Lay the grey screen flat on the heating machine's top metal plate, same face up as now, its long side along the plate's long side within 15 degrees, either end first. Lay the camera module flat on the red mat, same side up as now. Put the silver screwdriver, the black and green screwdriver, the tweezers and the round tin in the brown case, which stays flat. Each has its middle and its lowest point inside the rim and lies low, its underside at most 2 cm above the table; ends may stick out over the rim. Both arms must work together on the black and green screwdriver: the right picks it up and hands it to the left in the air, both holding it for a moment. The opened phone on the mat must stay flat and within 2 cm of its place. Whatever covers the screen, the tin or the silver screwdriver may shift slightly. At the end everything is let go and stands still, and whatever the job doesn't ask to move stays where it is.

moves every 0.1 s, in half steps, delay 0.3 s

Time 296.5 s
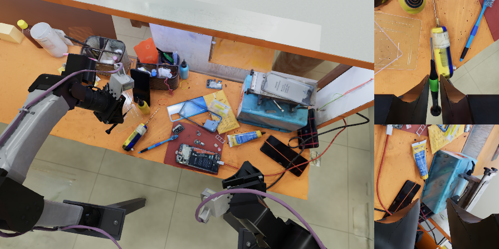C573 R536645269480571568485429569036 L441665311544589512568476431013

R498490502 L428496532509496511490
R498496502 L430496536509496513490
L424494541511496513490
L407496548513494513490
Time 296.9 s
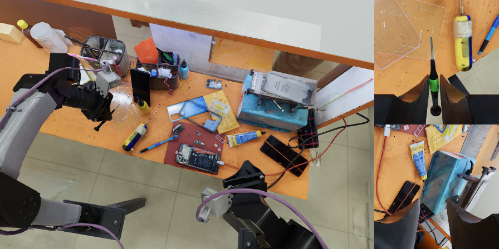C573 R536644269479570568487429569036 L430666315541590516571480432013

L426494536511496513490
L428496536511496513490
L422494541511496513490
L405496546511494513490
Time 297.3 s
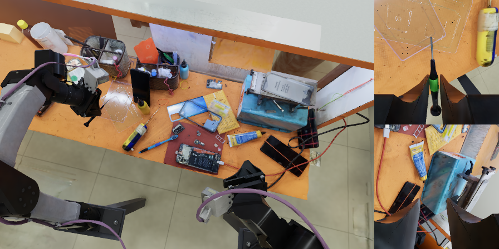C573 R536644269478570568488429569036 L419668319538591519573483434013

L424494535509494513490
L426494533509496513490
L420492539511496513490
L404496544511492513490
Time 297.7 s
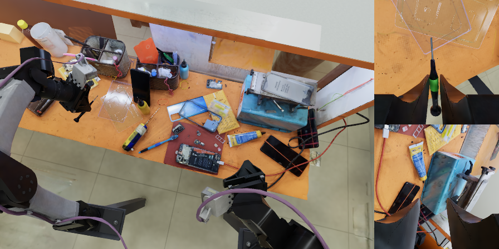C573 R536643270478569569488428569036 L409670324535591522575487435013

L424496531507494514490
L426496531507494514490
L420492537509494513490
L404494542509492513490
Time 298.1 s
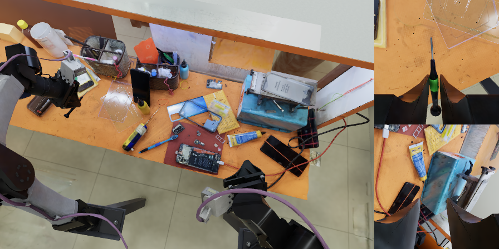C573 R536643270478569569488428569036 L398671329531591526577491437013

L422496529507494514490
L424496529507494514490
L418494533507494514490
L402496540509492515490
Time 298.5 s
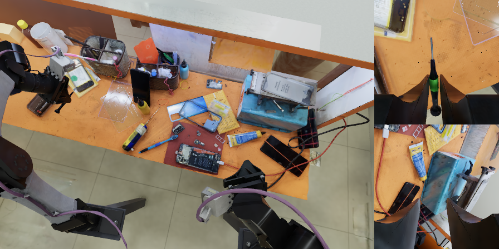C573 R536643270478569569488428569036 L387672334528591529580495440013

L421496527507494514490
L423498525505494514490
L418494531507494514490
L402496538507492514490
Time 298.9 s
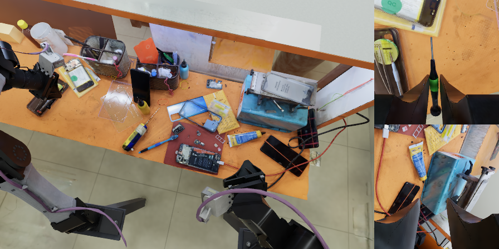C573 R536643270478569569488428569036 L377673339524591533581499442013

L421496523505492512490
L421498525505492514490
L418496529505492514490
L402496536507492516490
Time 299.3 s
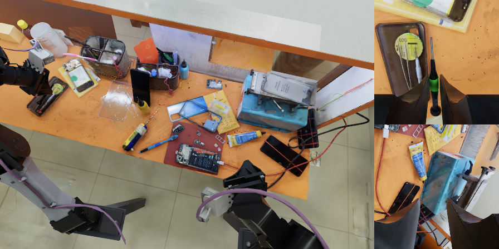C573 R536643270478569569488428569036 L366675344521591536583503444013

L421498521505492514490
L435520512501494510490
L448532509496494506490
L451542511496494506490
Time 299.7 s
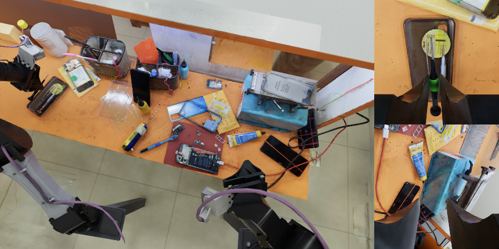C573 R536643270478569569488428569036 L355676349517591538584507446013

L456538505496494506490
L466526498494496504490
L474514498496496506490
L476514499498496506490
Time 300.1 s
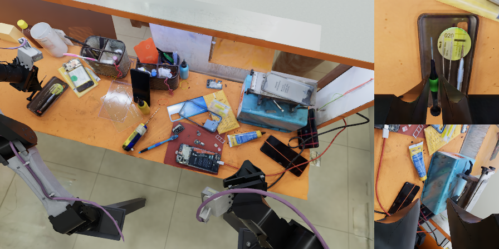C573 R536643270478569569488428569036 L350683351517591537585505448013

L480514495496496506490
L480514495496496504490
L482518493496496504490
L482516493496496504490
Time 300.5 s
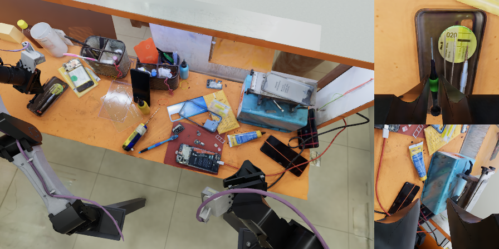C573 R536643270478569569488428569036 L349687350518592534585502448013

L482512493496496504490
L483512491496496504490
L482510493496496504490
L481504491498496506490
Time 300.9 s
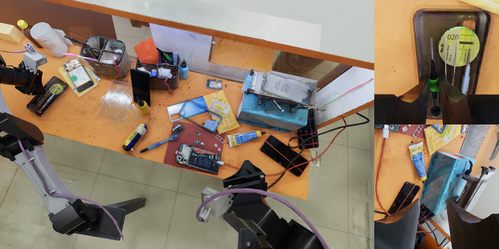C573 R536643270478569569488428569036 L349690350519593533585501448013

L482502493498496506490
L483498491498496506490
L483494491498496506490
L483494491498496506490
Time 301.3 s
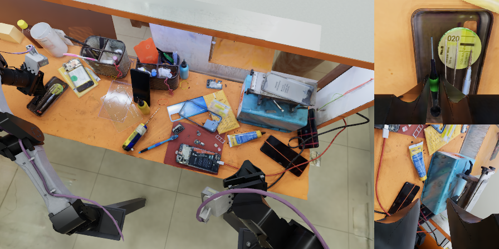C573 R536643270478569569488428569036 L349692350519593532585500448014

L483496491498498504490
L486494493
L488494497
L494494506
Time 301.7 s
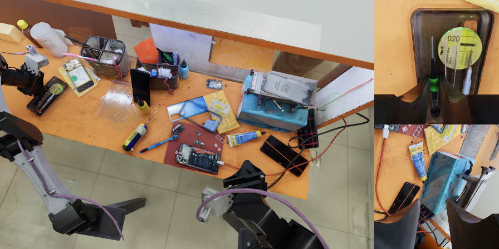C573 R536643270478569569488428569036 L349692350519593532585500448013

L507498510
L509502511
L512510505
L510510503
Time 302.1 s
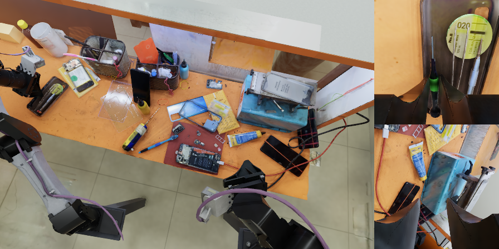C573 R536643270478569569488428569036 L345691348515594532586503450013

L510508501
L506508502
L506508502
L506508502
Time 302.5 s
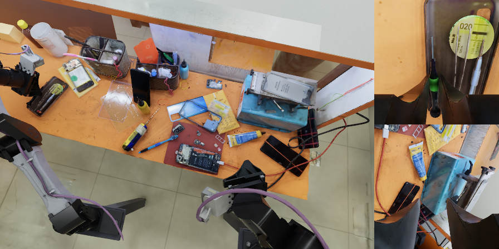C573 R536643270478569569488428569036 L345690349515593532586504449013

L506508500
L506508500
L506508498
L506508496
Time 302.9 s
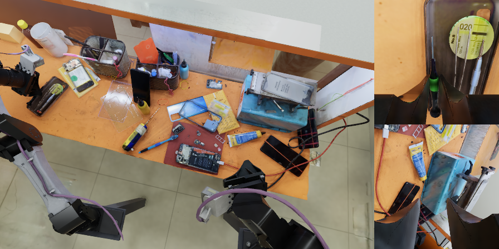C573 R536643270478569569488428569036 L345690349515593533586504449013

L504508496
hold
L498494498
L500494498
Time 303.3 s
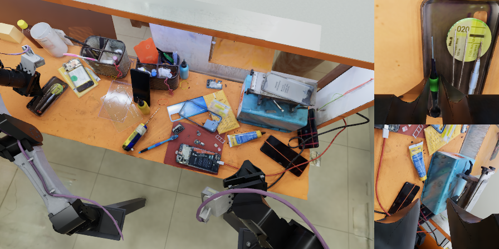C573 R536643270478569569488428569036 L346692349517593532586502449013

L500494498498498502514
L498494498498498502508
L498494498498498502506
L494494504
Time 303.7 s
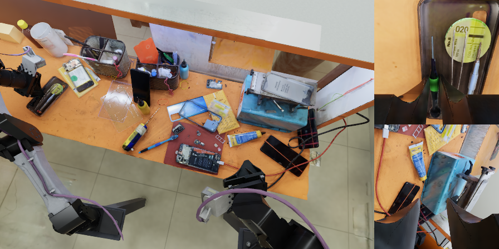C573 R536643270478569569489428569036 L346692349518593532586501449014

L494494504
L494494506
L496494504
L498494504
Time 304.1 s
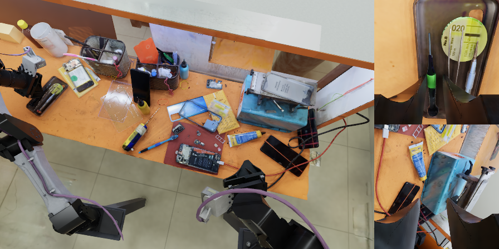C573 R536643270478569569489428569036 L346692348518593531586500449022

L498496502
L496456508508500508500
L493412512517500511500
L494380508523502513500
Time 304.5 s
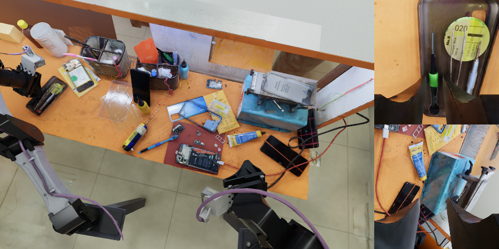C573 R536643270478569569489428569036 L345691349516593532586502450022

L496350504527502512500
L509338481526502504500
L525352452522502493500
L540376435519504481500
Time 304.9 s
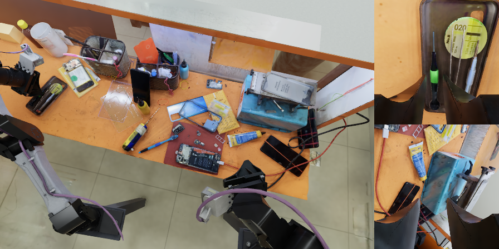C573 R536643270478569569489428569036 L345687349515593534586505450022

L538396430517504475500
L523430451515504481500
L515452475513504487500
L511466491512504493500
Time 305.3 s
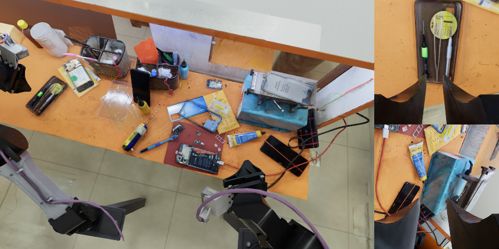C573 R536643270478569569489428569036 L350667343518590540586505450022

L510472493510504495500
L508472492508504498500
L506470492508504498500
L502470494508502500500
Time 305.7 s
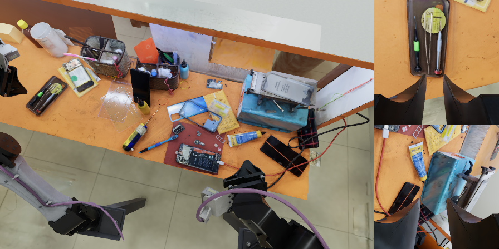C573 R536643270478569569489428569036 L352663339523588542587501450022

L500476496506500500500
L502488496
hold
L500506498
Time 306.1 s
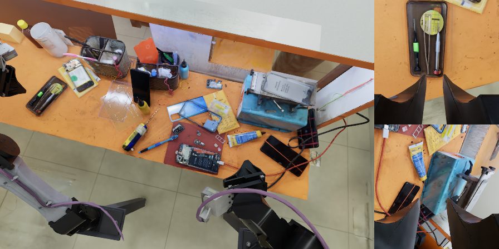C573 R536643270478569569489428569036 L352660339524586544586502449022

L500506498
L500504498
L498504500
hold
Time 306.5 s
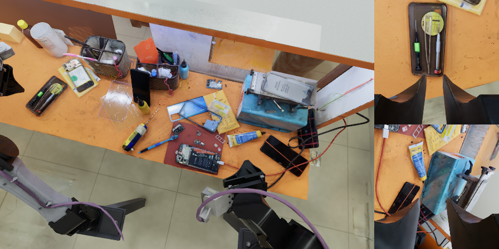C573 R536643270478569569488428569036 L353659339524586545586503449022

L496502502
L498502502
L496502502
L496502502
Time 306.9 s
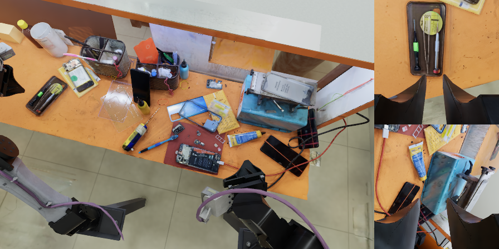C573 R536643270478569569488428569036 L353659338525586545586502449022

hold
L496502502
L498502502
L498504502
L498504502
L500506500
L500508500
L502510498
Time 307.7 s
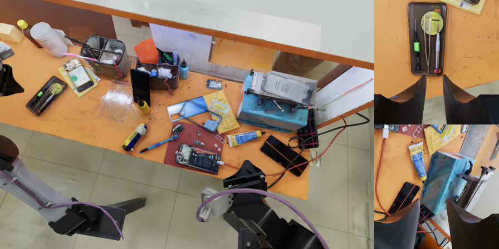C573 R536643270478569569488428569036 L353659339524586545586503449022

L502508498
L502508498
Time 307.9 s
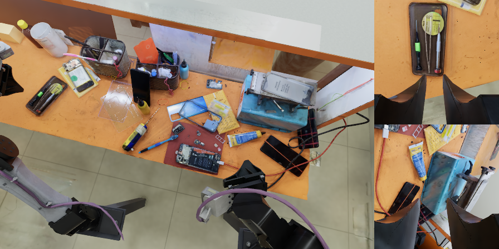C573 R536643270478569569488428569036 L352658339524586546586503449022

done
